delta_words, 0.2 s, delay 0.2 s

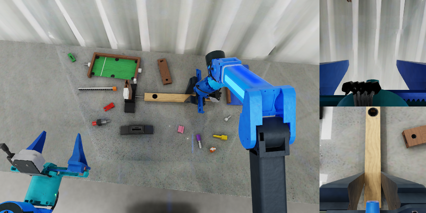R 104 729 339, -50 86 1, 3 0 100, 28. L -234 474 117, 8 9 99, -100 5 8, 84. Camera 750, 0 92 38, 100 0 0

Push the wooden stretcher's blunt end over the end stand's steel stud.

R left 5 tipaway 0 close 11 L right 0
